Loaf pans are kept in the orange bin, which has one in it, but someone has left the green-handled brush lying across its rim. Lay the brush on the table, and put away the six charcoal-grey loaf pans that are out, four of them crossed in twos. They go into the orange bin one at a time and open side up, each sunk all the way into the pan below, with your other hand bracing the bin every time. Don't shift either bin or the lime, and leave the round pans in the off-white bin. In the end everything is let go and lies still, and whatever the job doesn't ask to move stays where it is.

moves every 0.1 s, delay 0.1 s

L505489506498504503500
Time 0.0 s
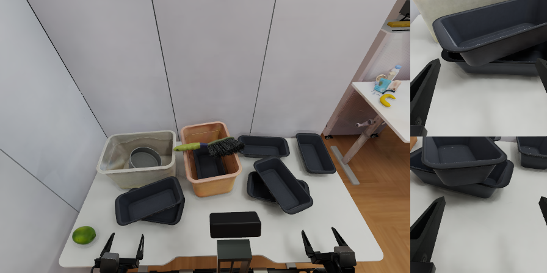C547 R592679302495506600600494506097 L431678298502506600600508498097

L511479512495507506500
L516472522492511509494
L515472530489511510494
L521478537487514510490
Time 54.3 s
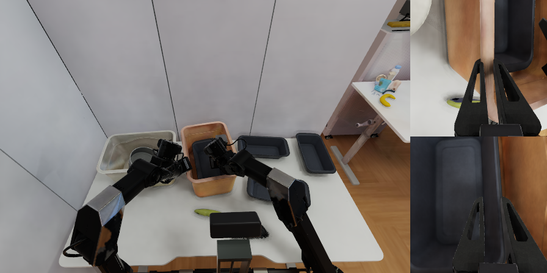C547 R514672375492569572599498513021 L480664355536575555584448515012

R500506499
R500506499
R500505499
R501503499
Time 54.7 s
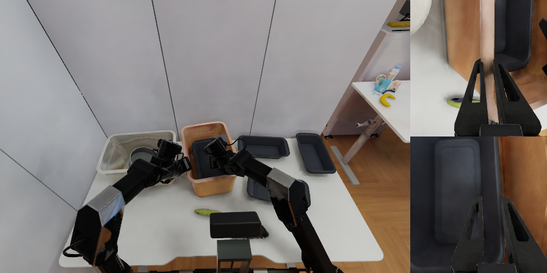C547 R514673375493569572599497513021 L480664355536575555584448515012

hold
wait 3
R501486494500500501500
R502473488501501502500
R511457485503502505500
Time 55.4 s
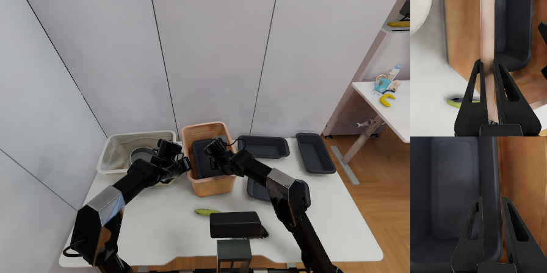C547 R515670373494570571599496513021 L480664355536575555584448515012

R521450484504502506500
R531461489504503506500
R536476495502503506500
R540488498500503504500
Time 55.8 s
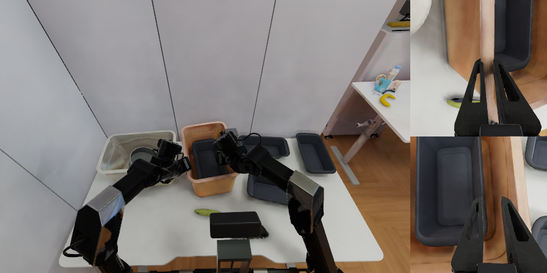C547 R525655368490566574599503510021 L480664355536575555584448515012

R525494500
R525498501501501502500
R531502503501501503500
R542503502500503503500
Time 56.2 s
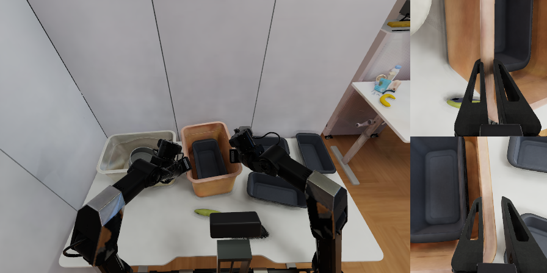C547 R537655369490566574599506508021 L480664355536575555584448515012

R528500502500502502500
R527502502500502502500
R530506503501501503500
R541508504500503502500
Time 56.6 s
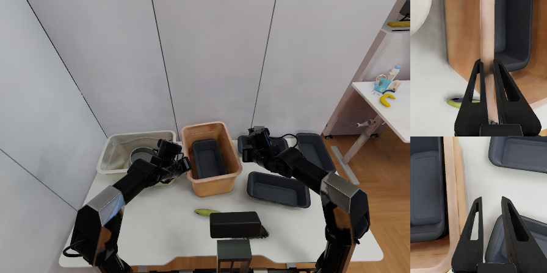C547 R548657370489566574599509507021 L480664355536575555584448515012

R528502502501503502500
R527504503501503502500
R530507503
R540509504500503502500
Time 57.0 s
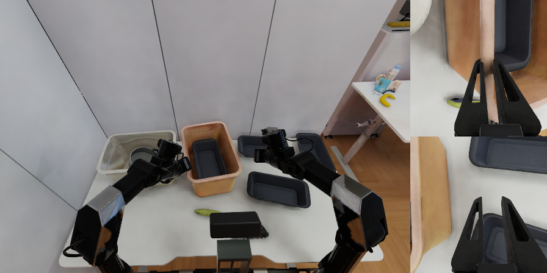C547 R558659371489566574599511506021 L480664355536575555584448515012

R527505503500502502500
R527505503500502502507
R531507504501502503507
R540509504501503503500
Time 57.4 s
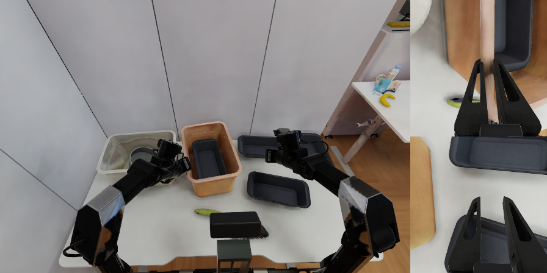C547 R569662372488566575599514504027 L480664355536575555584448515012

R527506502
R527506503501503501500
R530507504501502502500
R539510504500503502500
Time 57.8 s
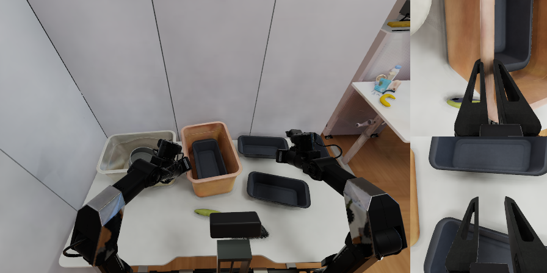C547 R581666374487565575599517502028 L480664355536575555584448515012

R527507502
R527507503500502502507
R531509504501501503507
R541512505501503502500
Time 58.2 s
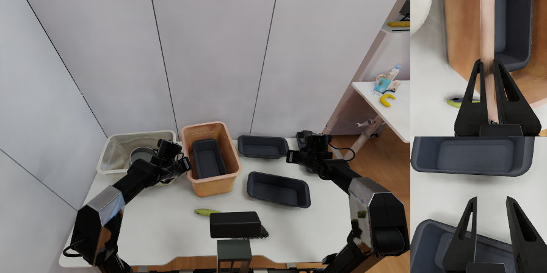C547 R590668375486564576598519501034 L480664355536575555584448515012

R527509502
R526508502500503502500
R530509504
R540511504500503502500
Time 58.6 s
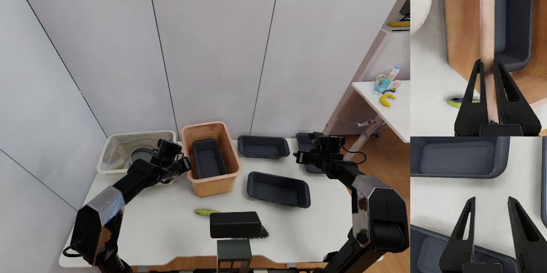C547 R601671377486563576598521500034 L480664355536575555584448515012

R527509503499503502500
R527507503500502502507
R531507504502501502507
R541510505501503502500
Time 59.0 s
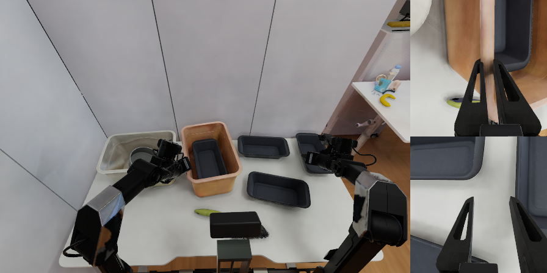C547 R614676378486563576597525498040 L480664355536575555584448515012

R527508503
R527507503501502501500
R531507503501501502500
R539510504501503502500
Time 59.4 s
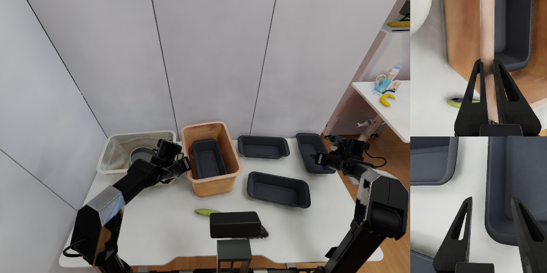C547 R623678379485563577596526497041 L480664355536575555584448515012

R527508503500503502500
R526508502
R529506503501501502500
R533508503501502502500
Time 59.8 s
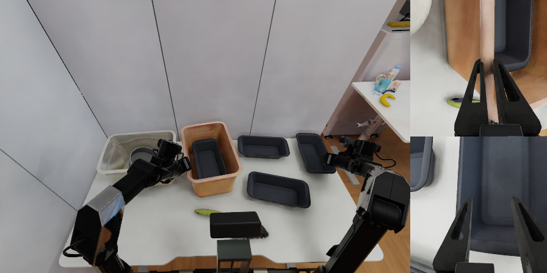C547 R635682381485562577596529495041 L480664355536575555584448515012

R528509502
R522507502500502502500
R518504502
R515503501
